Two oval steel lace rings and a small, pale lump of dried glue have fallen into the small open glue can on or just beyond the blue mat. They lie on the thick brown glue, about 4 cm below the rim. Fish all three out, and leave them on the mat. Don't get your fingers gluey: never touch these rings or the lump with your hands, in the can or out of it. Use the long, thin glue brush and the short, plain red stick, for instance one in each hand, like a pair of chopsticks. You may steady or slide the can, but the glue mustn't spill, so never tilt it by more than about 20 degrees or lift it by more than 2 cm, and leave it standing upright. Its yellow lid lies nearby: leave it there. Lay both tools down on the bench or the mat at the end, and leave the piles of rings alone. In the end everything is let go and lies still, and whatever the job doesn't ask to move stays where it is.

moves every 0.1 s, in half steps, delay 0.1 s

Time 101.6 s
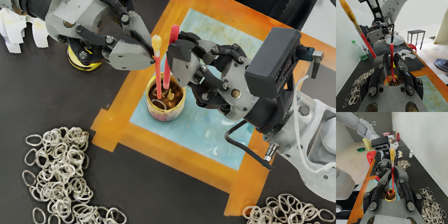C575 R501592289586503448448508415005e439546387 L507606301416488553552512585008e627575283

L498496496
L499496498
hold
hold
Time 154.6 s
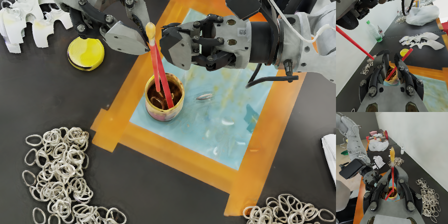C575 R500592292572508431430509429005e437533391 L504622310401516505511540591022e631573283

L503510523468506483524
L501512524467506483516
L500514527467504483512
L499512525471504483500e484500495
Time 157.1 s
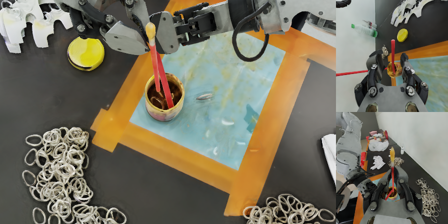C575 R500592292572508431430509429005e437533391 L500633316410544496533574559043e618571279

L478512500
L489506501500498500460
L496502502502498499460
L501500502502500499469
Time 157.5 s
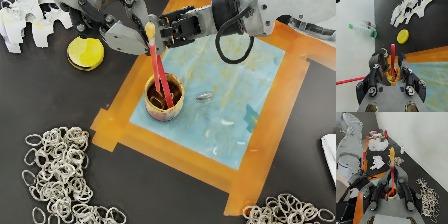C575 R500592292572508431430509429005e437533391 L497634316410544495533574559012e614573280

L501500502500500500488
L501500502500500500488
L501500502500500500488
hold
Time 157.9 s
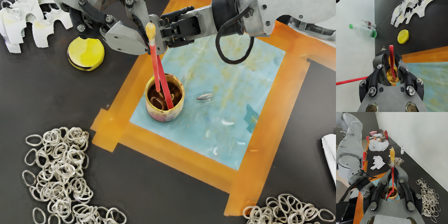C575 R500592292572508431430509429005e437533391 L497634316410544496533573559012e615572280

hold
L502494504504502500490
L505488504510504502490
L506472503517510502490
L508460503524514503490
L508450498528516506490
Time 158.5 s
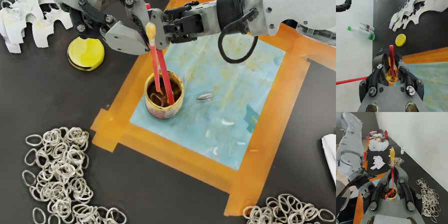C575 R500592292572508431430509429005e437533391 L499630319410543508537566566012e619570279

L511448494529518508490
L512450485529518508490
L512452476530516505490
L513456464529516503490e529482496
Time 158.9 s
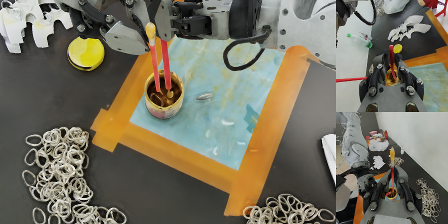C575 R500592292572508431430509429005e437533391 L502620319411535530545550574012e625564276

L512458458528516506490e524484499
L512462453530514505490
L512466453530514505490
L510468450530516505490
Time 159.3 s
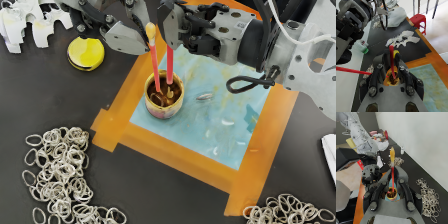C575 R500592292572508431430509429005e437533391 L505611313415522549553534577012e628561276

L510474450529516503490
L503482458522510502490
L500490469513506503490
L501496479511506503490
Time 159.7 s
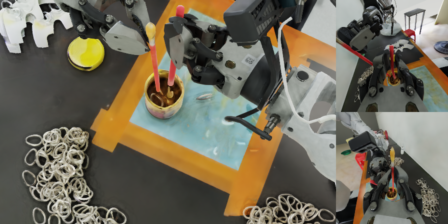C575 R500592292572508431430509429005e437533391 L507607307420511559560522577012e626561275

L500496482510506502490
L501498484507504501490
L501498484507504501490
L502500486508506503490
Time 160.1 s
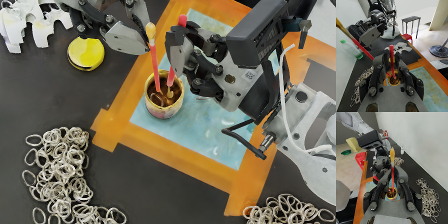C575 R500592292572508431430509429005e437533391 L507606304423506563563517576012e623561275

L499500489
L499502494
hold
hold
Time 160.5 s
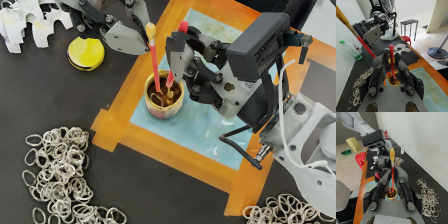C575 R500592292572508431430509429005e437533391 L507606303424503564564516575012e621562274

R499500498 L497500499499504498490
R496500497502502499496 L496500502500508500490
R494500497503506496496 L491500505500514500490
R492500497503508496496 L490502507502518499490
R495510498501506497496 L490508503500512500490
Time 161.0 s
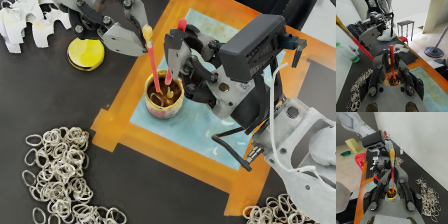C575 R499592291570508429428511431005e437534391 L507606304430503571571516569012e617562274

R497518499 L493518499500506500490
R497534499 L497536499
R499542498 L500544500
R500532500 L503534501
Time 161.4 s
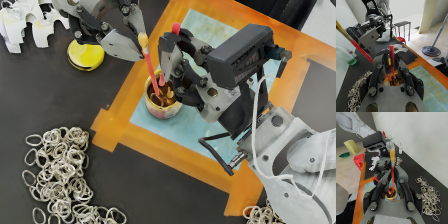C575 R498598291569507428427511432005e437536389 L506612304432503573573516567012e611564275

R501526502 L500528500
R500524500 L500528500
R500526500 L501528502
R500520500e500518500 L500522500
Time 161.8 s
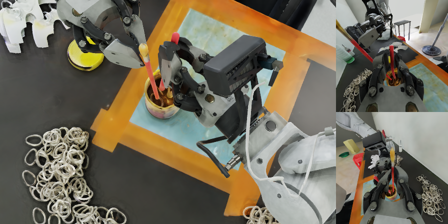C575 R498602291569507428428512432005e438539387 L506617304432503573572516567012e609567277

R500516500e501516502 L500518500
R500514500 L500516500
R500510500 L500512500
R500508500 L501510502
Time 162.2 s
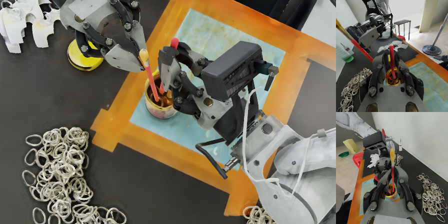C575 R498605291569507428428512432005e438541386 L506619304432503573572516567012e607568277

R499510498 L501512502e490496498
R500510500 L501512502e488496499
R500508500 L500510500
R500506500 L499504498
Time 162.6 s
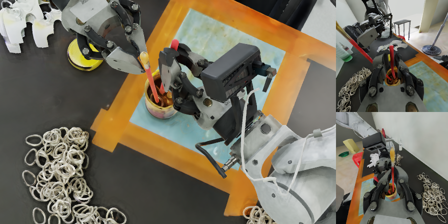C575 R498607291569507428428512432005e438542386 L506621305432502573572516567012e606568278

L499504498
L501504497
L502504499
L502504499
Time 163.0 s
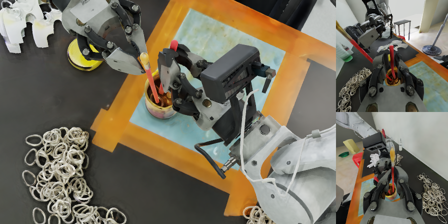C575 R498607291569507428428511432005e438542385 L506621304432502573572516567012e606568278

L500504500
L500504500
L502504499
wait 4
R498500501 L502500499
R499496503 L502496499
R499496503 L503496494
L504498491
L504498491
R501498502 L503498492
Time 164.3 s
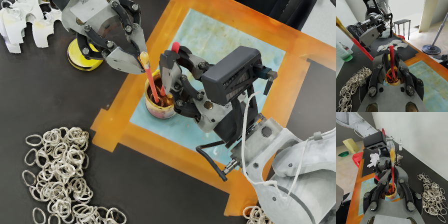C575 R498607291569507428427511432005e438542386 L506621303432503573573516567012e606568277

R504500503 L500498491
R505500504 L496500493
R505500506 L495500496
R505500506 L495500496
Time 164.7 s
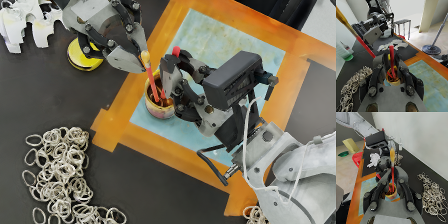C575 R499607291569507428427511432005e438542386 L506621302432503573573515567012e605568278

R506502503 L496500497
R506502503 L496502497
R504504503
R504504503 L497504499
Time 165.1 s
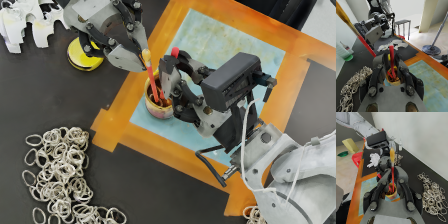C575 R499606292568507427427511432005e438542386 L506621302432502573573515567012e604568278

R504504503 L499502498
R506502503
R506502503
R504502503 L499500498
R504500503
L499498498
hold
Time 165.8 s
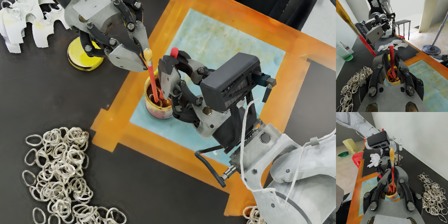C575 R499606292569507428427511432005e438542386 L506621302432503573573515567012e604568278

R500498500
L499496498
R500496500 L499496498
R498496501 L499494498
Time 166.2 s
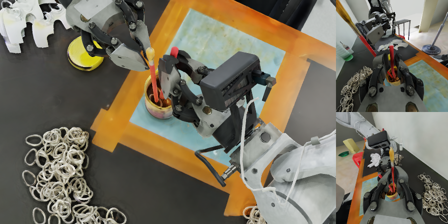C575 R500606292569507428428511432005e438542386 L506621302432503573573515567012e604567277

R497494499 L499494498e497490495
R497490499 L497490499e499488494
R499488498 L498488501
R498482496 L498480501
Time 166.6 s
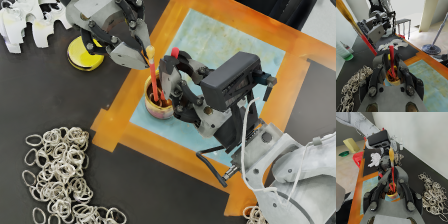C575 R500606293569508428428512432005e438541387 L506621302432504573573515567012e605566277

R495476496 L496474502
R495468494 L497466504
R495466496 L497464504
R495460496 L498458505
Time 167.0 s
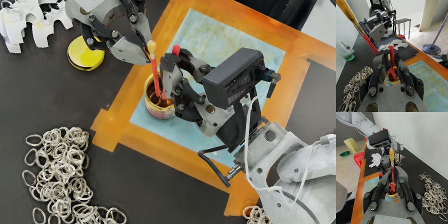C575 R500603293569508428428512432005e438540389 L506617301432505573573515567012e607564275

R495458496 L497456506
R497458495e496492527 L498456505
R496460493e496494527 L497458504
R495464494 L497466504
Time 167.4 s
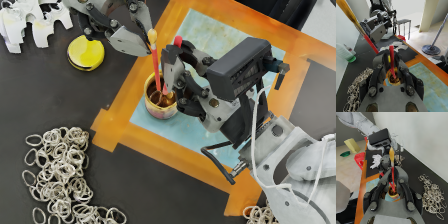C575 R500597294569509429428512432005e437538393 L507612302432505573573515567012e610561274

R495470494 L496470505
R495480494 L497478504
R495486491 L497480504
R495486491 L497484504
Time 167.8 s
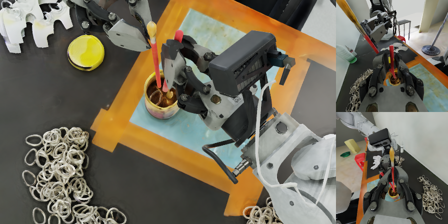C575 R500595294569508428428512432005e437537395 L507609302432504573573515567012e611560273

R496486493 L497486504
R496484493 L497486504
R496480493 L497486504e493488495
R495484496 L496490502e493488495
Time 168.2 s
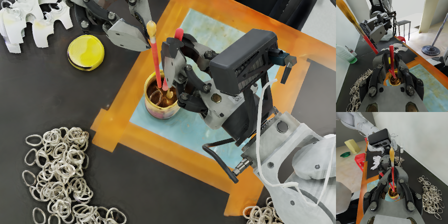C575 R500594294569508428428512432005e437537395 L506607302432503573572515567012e611559273

R495488496 L500498504
R497492495 L499496503
R497492495 L499496503
R497492495
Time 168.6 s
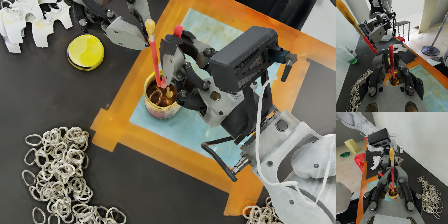C575 R500593293569508428428512432005e437537396 L506607303432503573573515567012e610558272

R497492495
R498494496
R499496498
hold
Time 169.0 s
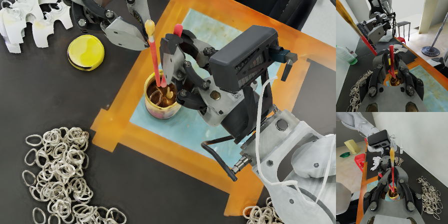C575 R500593293569508428428512432005e437536396 L506607303432503573573515567012e611558272

hold
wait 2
R496500497 L503498501
R495500496 L506498503
R493500495 L507500505
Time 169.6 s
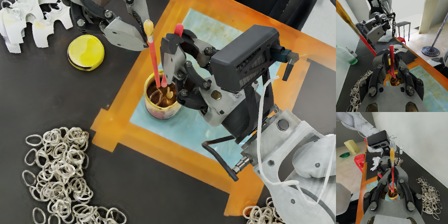C575 R499592292569507428427511432005e437536395 L507607303432503573573516567012e611558272

R495502494 L505502506
R495502496 L505502504
hold
hold
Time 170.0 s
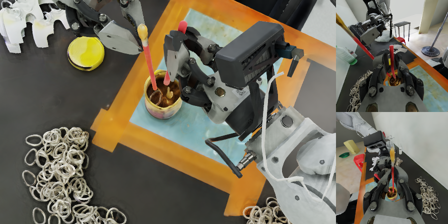C575 R498592292569507428427511432005e437536395 L507606303432503573573516567012e612558272

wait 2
R500502500502504499496
R500502500502510499496 L500502500
R501502502503520501496 L499502498500496500490
R499504503503528501496 L500504496
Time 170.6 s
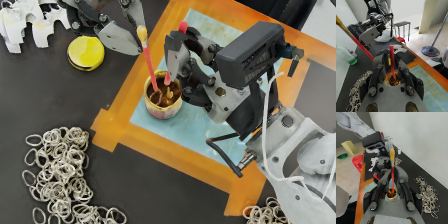C575 R498592291560508421420511440005e437537397 L507607303431503572572516568012e613558272

R500502504504530498496 L500502496502494499490
R500504504504532500496 L499500494500492500490
R500502504504534500496 L499498494500494500490
R501500506504534498496 L497498495500494500490
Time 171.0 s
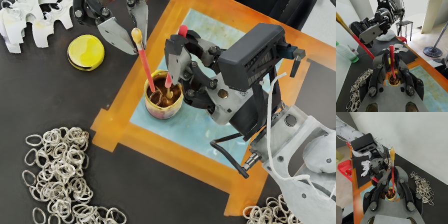C575 R496593291542510410410511459005e437539401 L508607302428503570569515570012e614558272

R503500505504532498496e502526508 L497498495500494500490
R503500505504532498496e502530499 L499498494502494499490
R503502505504534498496 L499498494502492499490
R505502506504532498496 L499498494500492500490
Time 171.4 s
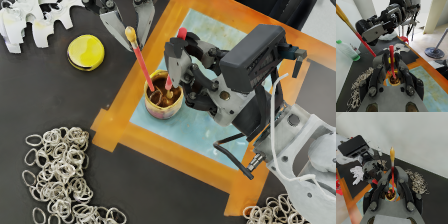C575 R495593292518511402402511484005e437544400 L507607301425503566566514574012e616558272

R510502506504530498496 L500498496500494500490
R507502505504528498496 L499498494500494500490
R509502504504518498496 L498498496
R506500503502512499496 L498498496
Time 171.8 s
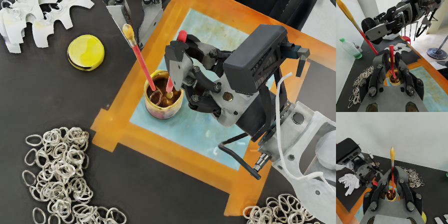C575 R495593292499513401401512503005e438549395 L507607301423503564564514576012e618558272

R503500501500506500496
R504502500
hold
hold
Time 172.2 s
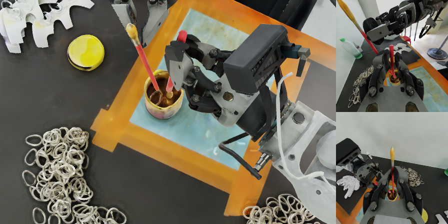C575 R496593292496513401401512506005e439552393 L507607300423503564563514576012e618558272

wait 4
L499502498
L500502496500504500490
R498508501 L500510496500508500490
R499518503498502501496 L499520494500508500490
R501534502 L498534496
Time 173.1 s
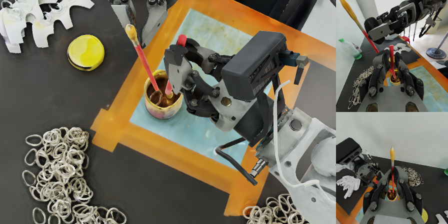C575 R496594293495512401401512506005e439553393 L507608299425503567566514574012e615559273

R501542502 L500544500
R500530500 L502534504
R500526500 L501526502
R500524500 L501524502
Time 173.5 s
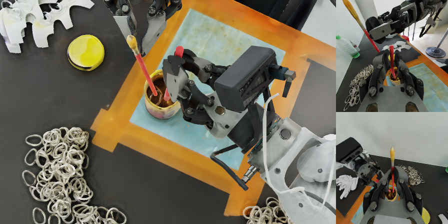C575 R496600292495512401401512507005e440556392 L507615299426503567566514573012e612562274

R501526502 L502526504
R501520502 L502520504
R501516502 L501516502
R500514500 L501516502
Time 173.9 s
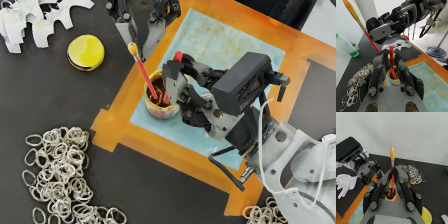C575 R495604293495512401401512507005e441558391 L507618299426503567566514573012e610564275

R503510501 L501512502
R501510502 L502510504
R500510500 L501510502
R500512500 L502512504
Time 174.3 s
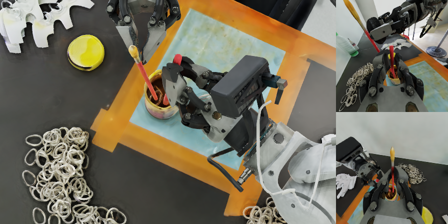C575 R495606293495513401401511507005e441559391 L507620299426503567566514573012e609565276

R501510502 L501512502
R501506502 L502508504
R500504500 L502506504
R500504500 L502504504
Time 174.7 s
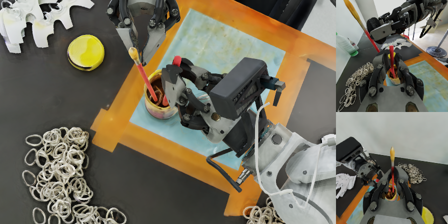C575 R496607293495512401401511507005e441559390 L507621299425502567566514574012e608566276

R501504502 L502504504
R501504502 L502504504
L502504504
L502504504
L504504503
L503504501
L503504501
L503504501
L503504501
L503504501
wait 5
R500500500 L502502499
R500498500 L502498499
R502498499 L498500501
R504500498 L495500503
R505500497 L492500502
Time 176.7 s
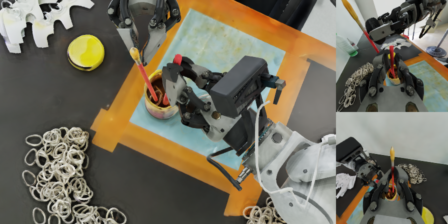C575 R496607292495512401401511506005e441560390 L507621299426503567567514573012e608566276

R505500497 L492500502
R506500499 L494500501
R508500498 L493500499
R505502497 L495502498
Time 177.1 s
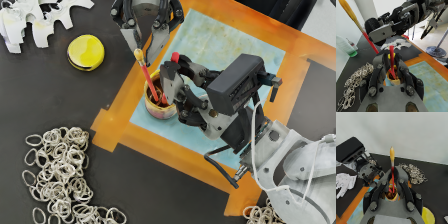C575 R497607292495512401401511506005e442560389 L506621300426503567567514573012e608566276

L496504497
L496502497
L498502496
R500500500 L498500496
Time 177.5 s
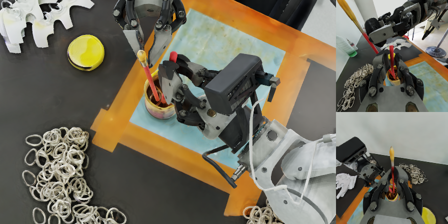C575 R498607292495512401401511506005e442560389 L506621300426503567567514573012e607566276

hold
R500498500 L498498496
L498498496
R500496500 L498496496
R500496500 L498496496
R499494498 L498494496
R497492499 L497492495
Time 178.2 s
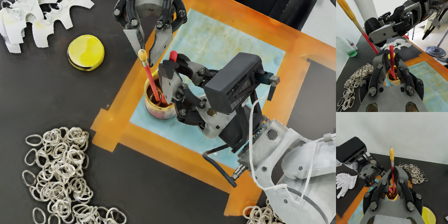C575 R498607292495513401401511506005e442560389 L506621300426503567567514573012e608566276

R497486499 L497486495
R497482499 L497482495
R498476496 L495476496
R497472495 L493470495
